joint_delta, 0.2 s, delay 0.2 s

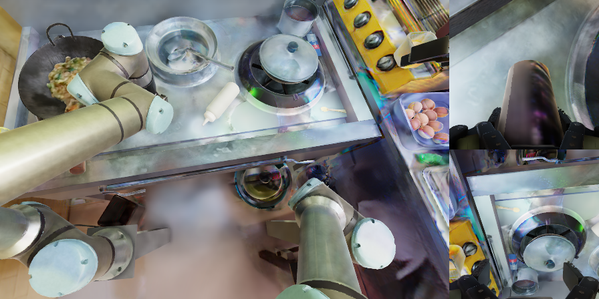R joints 44 -127 110 -95 -71 -41, 369 -435 431, 47 -2 -88, 2 100 -1, 87. L joints 55 -82 117 -127 -84 -7, 494 230 101, 8 9 -99, 45 89 12, 68. Camera 82 16 753, 32 -6 -94, -6 -100 4

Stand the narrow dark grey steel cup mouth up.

L446453701088581377459
